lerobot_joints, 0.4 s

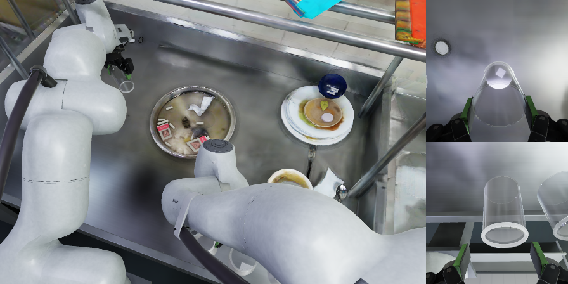R joints 77 14 -22 -133 30 129 32, 220 102 88, -36 1 -93, 1 -100 -2, 86. L joints 15 51 15 -70 -16 125 33, 711 627 105, 11 1 -99, 0 -100 -1, 71. Camera 1 -10 974, 51 18 -84, 33 -94 0
{"right_j1.pos": 76.5, "right_j2.pos": 13.8, "right_j3.pos": -22.0, "right_j4.pos": -133.1, "right_j5.pos": 30.1, "right_j6.pos": 129.4, "right_j7.pos": 31.7, "right_grip.pos": 98, "left_j1.pos": 14.7, "left_j2.pos": 51.0, "left_j3.pos": 15.1, "left_j4.pos": -70.5, "left_j5.pos": -16.3, "left_j6.pos": 125.0, "left_j7.pos": 33.4, "left_grip.pos": 81}

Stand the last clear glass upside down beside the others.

{"right_j1.pos": 76.0, "right_j2.pos": 5.1, "right_j3.pos": -23.3, "right_j4.pos": -137.3, "right_j5.pos": 35.3, "right_j6.pos": 130.4, "right_j7.pos": 24.8, "right_grip.pos": 98, "left_j1.pos": 14.2, "left_j2.pos": 47.2, "left_j3.pos": 15.6, "left_j4.pos": -72.3, "left_j5.pos": -15.8, "left_j6.pos": 122.7, "left_j7.pos": 33.4, "left_grip.pos": 35}
